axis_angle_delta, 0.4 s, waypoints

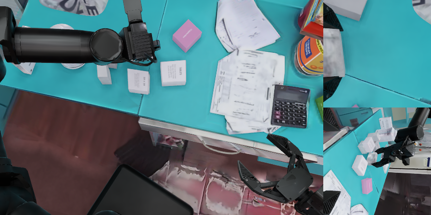R 392 -128 178, 30 90 -31, 95 -31 0, 102. L 518 310 38, 27 25 -93, 68 -73 0, 79. Camera 210 24 845, 21 13 -97, 54 -84 0

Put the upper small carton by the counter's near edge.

right position: -0.1 0.0 -0.1; rotation: -0.53 0.56 0.63 0.1; gripper: 10.3
left position: 0.1 0.0 -0.2; rotation: 0.65 -0.68 -0.34 0.2; gripper: 9.8
